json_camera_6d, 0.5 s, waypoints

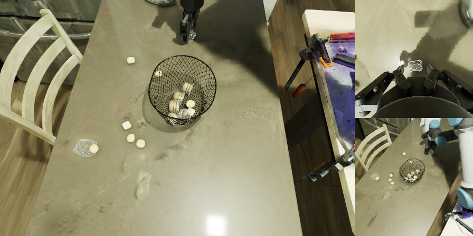R 43 -304 792, -1 46 89, 35 -83 43, 67. Camera 591, 1 -46 -89
{"arm": {"position": [0.043, -0.304, 0.792], "rotation": [-0.936, -0.318, 0.151, 0.352, -0.831, 0.430], "gripper": 0.067}}

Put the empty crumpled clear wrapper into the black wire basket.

{"arm": {"position": [0.043, -0.303, 0.794], "rotation": [-0.933, -0.325, 0.154, 0.360, -0.829, 0.429], "gripper": 0.021}}
